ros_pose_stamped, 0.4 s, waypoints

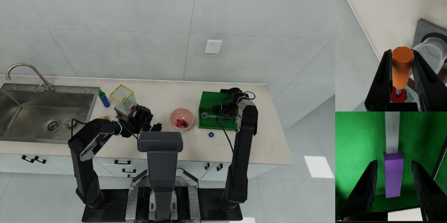R 462 -394 28, 16 -1 -99, 98 -8 16, 37. L 379 84 143, 67 -24 -70, -59 39 -70, 22. Camera -95 -14 981, 52 -1 -85, 0 -100 1
right_pose: {position: {x: 0.4617, y: -0.3945, z: 0.0282}, orientation: {x: 0.733, y: 0.676, z: 0.053, w: 0.058}}
right_gripper: {position: 0.0374}
left_pose: {position: {x: 0.3792, y: 0.0838, z: 0.1431}, orientation: {x: -0.466, y: 0.796, z: -0.296, w: 0.249}}
left_gripper: {position: 0.0219}

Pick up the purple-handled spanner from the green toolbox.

right_pose: {position: {x: 0.4603, y: -0.3930, z: 0.0190}, orientation: {x: 0.733, y: 0.676, z: 0.052, w: 0.056}}
right_gripper: {position: 0.0365}
left_pose: {position: {x: 0.3792, y: 0.0836, z: 0.1433}, orientation: {x: -0.466, y: 0.796, z: -0.296, w: 0.249}}
left_gripper: {position: 0.0000}
